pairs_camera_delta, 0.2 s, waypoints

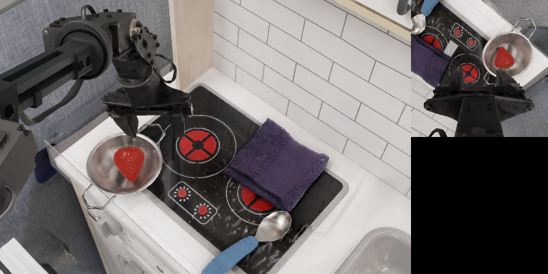R -60 -14 631, 15 55 82, -98 0 18, 52. Camera 606, 0 -59 -81

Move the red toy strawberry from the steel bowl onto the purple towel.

position x=-27 y=+2 z=+3 rotation rx=-1.3 ry=-2.6 rz=-4.6 grip=-1
